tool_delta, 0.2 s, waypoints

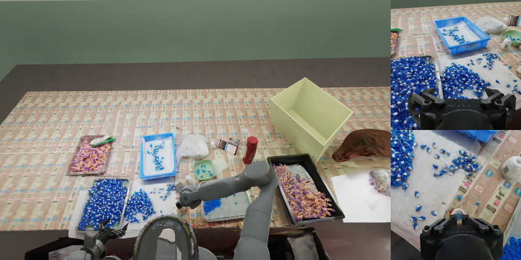R -87 1232 493, -19 95 24, 80 0 60, 10. L -402 1139 372, 21 59 78, 97 -2 -25, 102. Camera 1297, 0 75 66, 100 0 0

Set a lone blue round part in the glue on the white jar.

R500500503500500500493
